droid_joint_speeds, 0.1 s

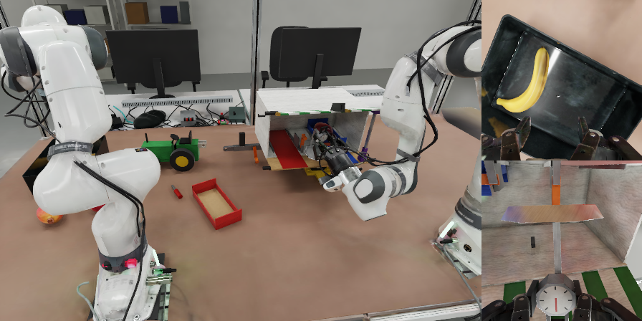R joints 60 27 13 -151 -125 62 -9, 355 -141 243, 88 24 41, -23 97 -7, 43. L joints 24 27 6 -92 -3 123 92, 592 874 189, 1 1 -100, -86 -52 -1, 59. Camera -546 287 723, 84 -11 -53, -13 -99 1

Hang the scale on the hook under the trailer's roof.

[-0.20, -0.48, 0.01, -0.05, 0.17, 0.85, -0.12, 0.97, 0.00, 0.00, 0.00, 0.00, 0.00, 0.00, 0.00, 0.29]
